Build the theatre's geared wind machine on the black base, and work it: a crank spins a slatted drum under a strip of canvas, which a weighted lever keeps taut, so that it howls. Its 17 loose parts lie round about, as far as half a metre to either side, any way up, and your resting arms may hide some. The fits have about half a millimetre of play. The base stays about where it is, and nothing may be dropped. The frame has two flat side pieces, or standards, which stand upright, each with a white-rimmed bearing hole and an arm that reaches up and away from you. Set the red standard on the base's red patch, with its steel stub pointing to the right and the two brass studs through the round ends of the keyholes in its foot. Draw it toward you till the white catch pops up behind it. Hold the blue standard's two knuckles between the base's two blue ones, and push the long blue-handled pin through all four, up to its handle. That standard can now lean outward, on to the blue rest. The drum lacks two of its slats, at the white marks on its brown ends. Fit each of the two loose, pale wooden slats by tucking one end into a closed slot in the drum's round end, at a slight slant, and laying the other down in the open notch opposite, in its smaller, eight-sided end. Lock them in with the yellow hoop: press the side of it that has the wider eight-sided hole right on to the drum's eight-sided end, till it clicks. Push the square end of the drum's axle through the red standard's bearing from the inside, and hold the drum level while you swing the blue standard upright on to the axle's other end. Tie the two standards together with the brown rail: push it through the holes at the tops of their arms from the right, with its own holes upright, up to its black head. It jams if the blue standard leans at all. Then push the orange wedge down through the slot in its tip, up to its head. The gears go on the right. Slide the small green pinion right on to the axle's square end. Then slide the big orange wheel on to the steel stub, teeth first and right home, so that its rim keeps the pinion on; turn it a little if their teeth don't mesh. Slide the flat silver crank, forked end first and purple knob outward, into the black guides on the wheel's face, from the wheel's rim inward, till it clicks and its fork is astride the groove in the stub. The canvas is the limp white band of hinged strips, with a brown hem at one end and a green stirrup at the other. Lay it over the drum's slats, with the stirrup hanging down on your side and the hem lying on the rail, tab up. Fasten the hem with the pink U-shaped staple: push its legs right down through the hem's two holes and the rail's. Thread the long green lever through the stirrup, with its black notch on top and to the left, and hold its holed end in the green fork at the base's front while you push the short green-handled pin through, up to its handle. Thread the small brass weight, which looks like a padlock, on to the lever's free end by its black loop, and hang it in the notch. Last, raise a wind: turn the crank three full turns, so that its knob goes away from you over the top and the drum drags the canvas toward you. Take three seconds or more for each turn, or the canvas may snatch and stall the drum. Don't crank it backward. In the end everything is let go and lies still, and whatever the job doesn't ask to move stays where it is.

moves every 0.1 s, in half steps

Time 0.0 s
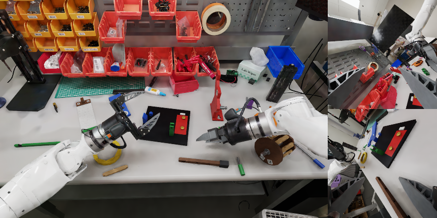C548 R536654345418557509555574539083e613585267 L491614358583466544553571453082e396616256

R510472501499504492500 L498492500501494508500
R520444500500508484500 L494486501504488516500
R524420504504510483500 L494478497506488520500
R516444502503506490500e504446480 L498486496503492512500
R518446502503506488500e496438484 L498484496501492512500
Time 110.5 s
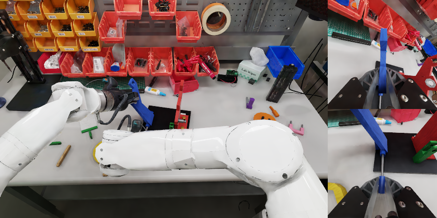C548 R481666353510579561599499485014e545579291 L474642388548560564584447486012e400602272

R507494527
R507492533
R500500500500500500490
R500500500
hold
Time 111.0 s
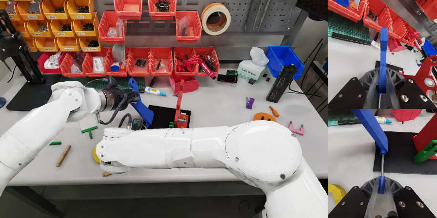C548 R481666354510579560599499486014e545579291 L474642388549559564584447486012e400602272

hold
hold
R503496506494500503490
R503492508490500505490
R503492514494502505490
R504492520
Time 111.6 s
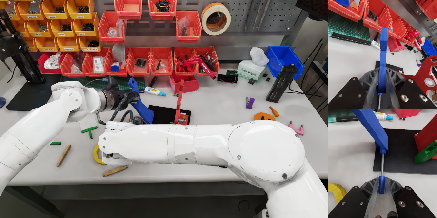C548 R481666354508583556599499486014e546580292 L474642388549559564584447486012e400602272

R506492523e508516503
R507492527e508518503
R500500500500500500490
R500500500
hold
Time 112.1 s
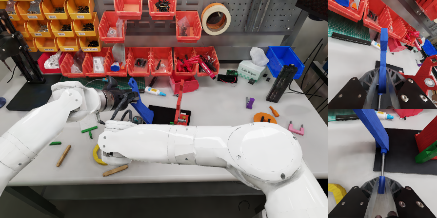C548 R480666354509583555599498487014e547582292 L474642388549559564584447486012e400602272

hold
hold
R502494504498500502490
R503488506
R503490506
R503490512
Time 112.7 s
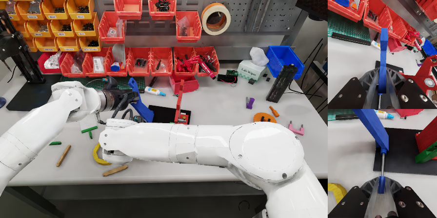C548 R481666354508584554599499488014e547582292 L474642388549559564584447486012e400602272

R504492518
R504492522
R505490526
R507488531504502504490
R500500500500500500490
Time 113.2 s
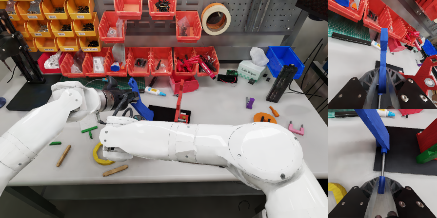C548 R480666354508585553599498488014e547582292 L474642388548559564584447486012e400602272

R500500500
hold
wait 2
R502494504500500502490
R503488508498500504490
R505490514
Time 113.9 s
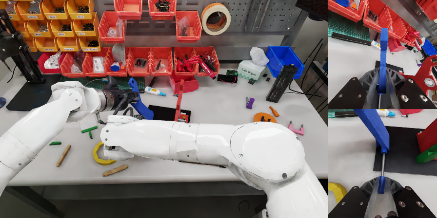C548 R481666354507585552599499489014e547582292 L474642388548559564584447486012e400602272

R506490521
R507490529
R508490535
R500500500500500500490
R500500500 L502504498
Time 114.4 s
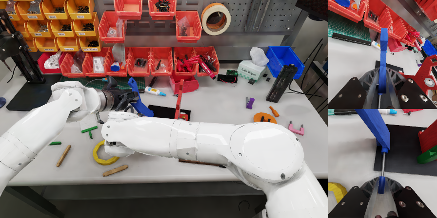C548 R480666355506586550599498490014e547582292 L474642388548559564584447486012e400602272

L502504498
L502504498
L504504498
L504504498
R502494504498500502490 L502504498
R503490506 L502504498
R503490514 L504504498
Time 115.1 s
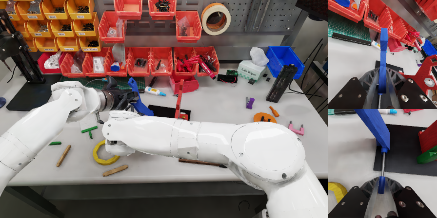C548 R480666355506587549600499490014e548582292 L474642388548559564584447486012e400602272

R506490521 L504504498
R507490527e506514501 L504504498
R508490535e506516503 L504504498
R500500500500500500490 L504504496
R500500500 L504504496
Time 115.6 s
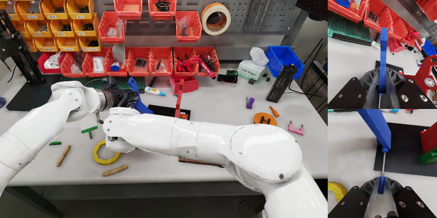C548 R480666355506588548600498492014e548584292 L473642389548559564584447486012e400602272

L504504496
L504504496
L504504496
R502494504498500502490 L504504496
R503488506496500504490 L504504496
R505490514496500504490 L504504496
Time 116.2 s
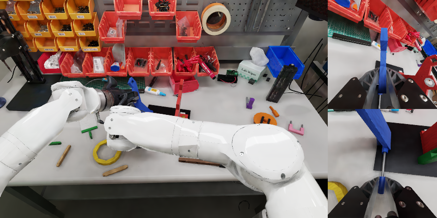C548 R480666355505589546600499492014e548584292 L473642389548559564584447486012e400602272

R506492521 L504504496
R507492527 L504504496
R508490535 L504504496
R500500500500500500490 L504504496
R500500500 L504504496
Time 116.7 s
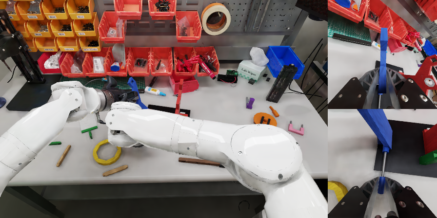C548 R480667355504590544600498494015e548585292 L473642389548559565584447486012e400602272

L505504493
L505504493
L505504493
R502498502496498500490 L506504495
R502496502492498501490 L504504498
R500494500490500503490 L504504500496504500490
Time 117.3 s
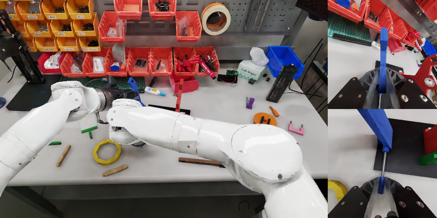C548 R480666355504591541600498495014e548585292 L473642389548560564584447486012e400602272

R500492500492500503490 L504506502496504500490
R500492502 L505504506496504498490
R500494502e502516502 L505504508
R500496502e502518502 L505502508498502498490
L505502508
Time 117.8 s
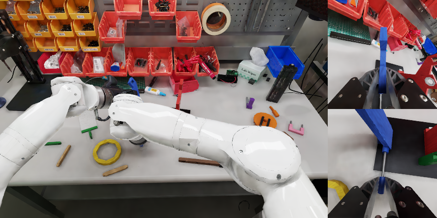C548 R480666355503592539600499495014e548587293 L473642389550562561583447485012e402602274

L505502506
L504500504
L504500504
L504500504
L504500504
L504500504
L504500504
L504500504
L502498502
L500494502
L500496502
L500496502
L500496502
L500496502
L500496502
L500496502
L500496502
L500496502
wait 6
R500500504
R501500510
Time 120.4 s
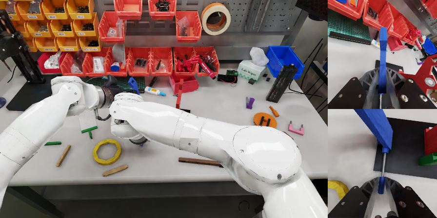C548 R481665356503592538600499495014e548587293 L473642390551562560583446485012e402602274

R501500512
R501502514
R502502516
R501502512
R501502512
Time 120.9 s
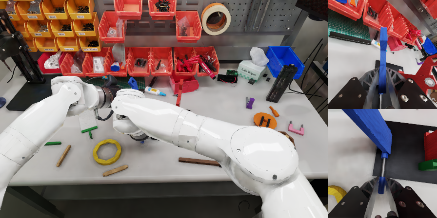C548 R481665359503592538600499495014e547587293 L473642390551562560583446485012e402602274

R501502514
R501502512
R501502510
R501502510
R501502510
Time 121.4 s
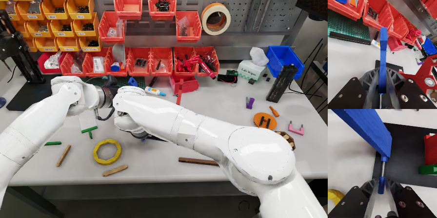C548 R482665361503593538600499495014e546587292 L473642390551561561583446485012e402602274

R501502510
R501502512
R501502512
R501502514
R501502514e492514499
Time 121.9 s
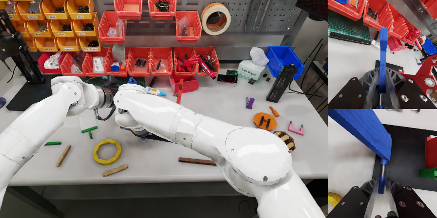C548 R482665363503593538600499495014e544588292 L473642390550561561583446485012e402602274

R500500500
R500500500
hold
hold
hold
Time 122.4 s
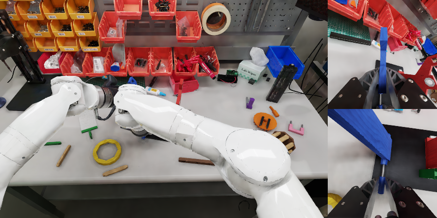C548 R482665363503592538600499495014e544589292 L473642390550561561583446485012e402602274

hold
L502502500
R498500500502504500490
hold
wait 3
L500504500
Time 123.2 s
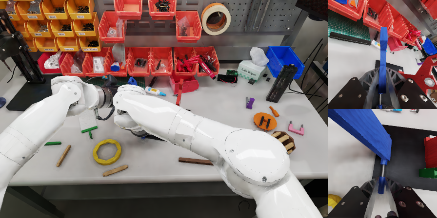C548 R482665363503592539600499494014e544589292 L473642390551561561583446485012e402602274

L498506500
L498504500
L498504500
R500500502 L498504500
R501500506 L498504500
R501500508 L498504500
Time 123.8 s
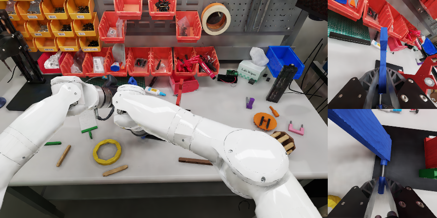C548 R482665364504592539600499493014e543589292 L473642390551561561583446485012e402602274

R501500510 L498504500
R501500508 L498504500
R501500508 L498504500
R501502508 L498504500
R503500510
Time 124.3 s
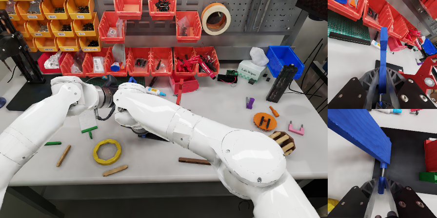C548 R482665366504592539600499493014e542590292 L473642390551561561583446485012e402603274

R503500510
R503500512
R504502516 Le504510502
R504500520 Le504510502
R500500500500500500490 L500500500
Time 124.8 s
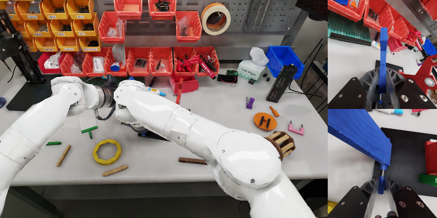C548 R482665367503592538600499494014e540590291 L473642391550561561583446485012e402604274

R500500500 L500500500
hold
hold
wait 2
R500500500
R500500498498502500490 L502502500498502500490
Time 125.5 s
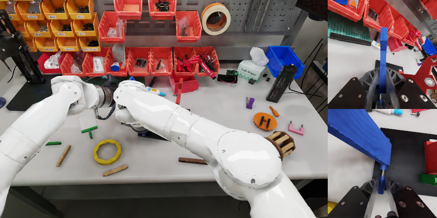C548 R482665367504592538600499494014e540590291 L473642391551561561583446485012e403604275

hold
hold
hold
hold
R500500500 L500502500
R500502502 L498502500
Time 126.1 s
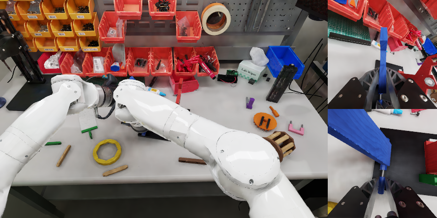C548 R482665367504593538600499493014e540590291 L473642391551562560583446485012e403604275

R501502506
R501502508
R501502512
R501502514
R501502514
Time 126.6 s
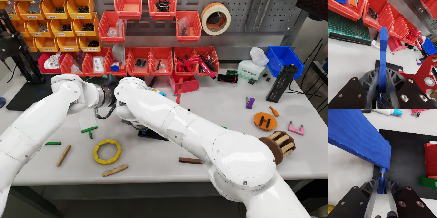C548 R482665370504593537600499493014e538590291 L473642391551561560583446485012e403604275

R501502512
R501502508
R501502508
R501502506
hold
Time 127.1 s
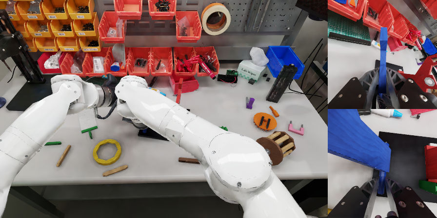C548 R483665371504593537600499493014e536590290 L473642391551562560583446485012e403604275

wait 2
L500500496
L499500494
R500500496 L499500490
R501500494 L501500488498498500490
R501502492 L501500488
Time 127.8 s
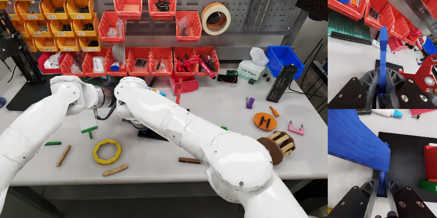C548 R482665370504592538600498493014e537590290 L472642390550562560583446486012e402603274

R503502494498498500490 L503498490
R503500492 L503498488500498500490
R503500492 L505498487
R505500491 L505498487
R505500491500498502490 L505498489
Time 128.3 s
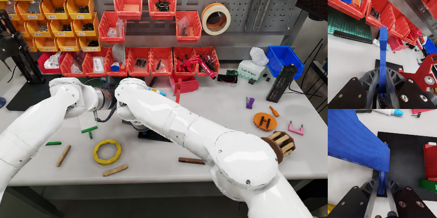C548 R483665369503593538600499495014e539590291 L472642388549562561584447488012e401603272

R505502491 L505498491
R505500491 L506498495
R505500493 L506498497
R504502496 L506498497
R504502496 L506498499
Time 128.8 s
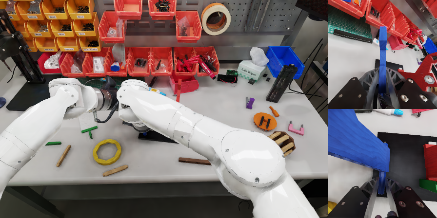C548 R483665368502592538600499496014e542590292 L472643387549563561584447487012e401603272

R504500496 L506498499
R504500496 L504498500
R504502496 L504498500
R504502496 L504498500
R504500496 L504498500
R502500498
R502500500 L502498500500498498490
R502500502 L502500500
R502500504 L500500500
R502500504500500500514
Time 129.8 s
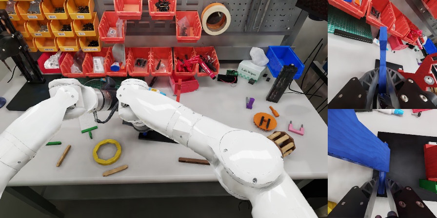C548 R483665368502593538600499496015e541590292 L472643387549562561583446488012e400603272

R502500504500500500510 L500500500
R502500502500500500507 L498502500498500498490
hold
R499486494 L496502500498500496490
R501474490 L496502500
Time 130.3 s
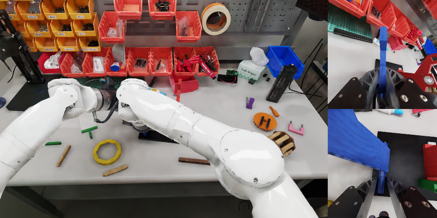C548 R483664367503593537600499496024e542589292 L472643387550562560583445489012e400603272

R499452486 L496502500500500498514
R498444484 L498502500500500498510
R499456490 L496502502500498500507
R500480498 L490500505
R502494502 L492498505
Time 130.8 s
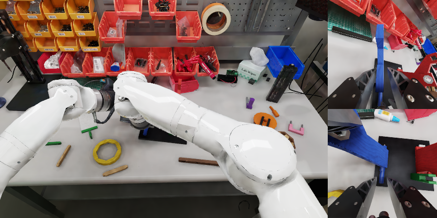C548 R483657364503593538600499496024e544585292 L472643387551562560582444488022e400603271

R502496502 L487490495
R502496502 L481482486
R500496502 L485484491
R500496502 L489486493
L489486489
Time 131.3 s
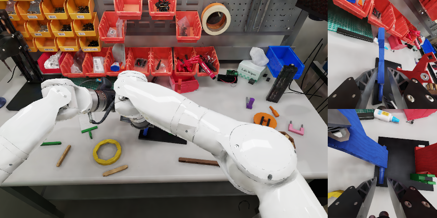C548 R483656365503593538600499496024e544585292 L470640384551562560582444489022e398602269

L485486489
L489488491
L491488491
L491488493
L489488493
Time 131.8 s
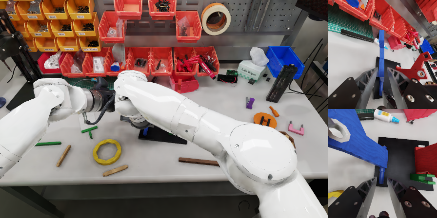C548 R483656365502593538600499496024e545585292 L468638381551562560582444489022e396600266

L491492495
L494494499
L496498500
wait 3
R522500478
R542500458
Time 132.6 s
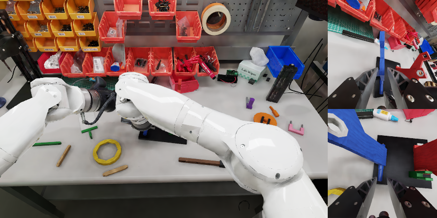C548 R485656362502593538600499496024e549584292 L467637381550562560582444489022e396600265

R548500461
R548498461
R552498455
R546500459
R548500461e561476490
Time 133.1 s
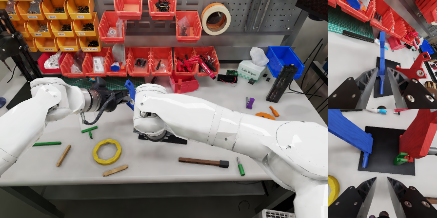C548 R496656351502593537600499496024e567583292 L467637381550562560582444489022e396600265

R554500456e565470486
R555498466
R557496470502496502500
R563496470504494502500
R568496477504496502500
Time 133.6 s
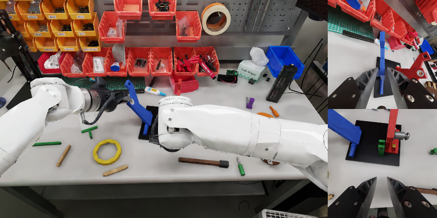C548 R510655342500592539600500499024e583579287 L466637381550562561582444489022e396600265

R566496481504492504500e577480462
R573494487507490505500e584480452
R581492490506492503500
R554496493
R551496491504494504500
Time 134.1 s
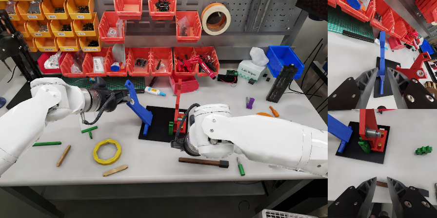C548 R524653339494590543600504507024e601577277 L466637381550562561582444489022e396600265

R561494488507488505500
R581494486507492505500
R553498491
R551498491502496504500
R561496488504488504500
